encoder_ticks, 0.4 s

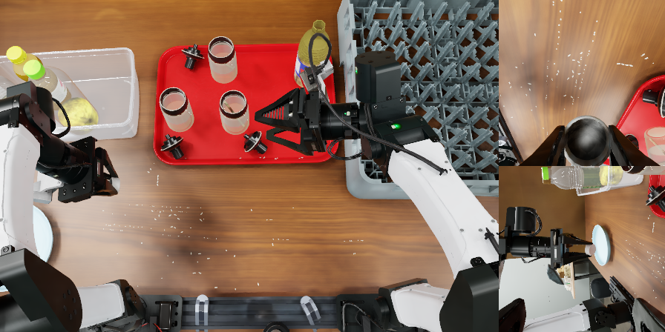R joints 13 84 58 -16 -66 51, 296 -16 249, 7 96 -27, -4 -27 -96, 70. L joints 19 87 71 -83 17 -80, 225 268 157, -6 -34 -94, 98 14 -11, 29. Camera 18 5 889, 31 1 -95, -1 -100 -2
2195,3000,2707,1871,1296,2629,70,2268,3041,2854,1103,2241,1140,29

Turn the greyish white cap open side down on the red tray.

2195,3001,2708,1868,1296,2626,70,2108,3104,2940,1099,2605,1043,0
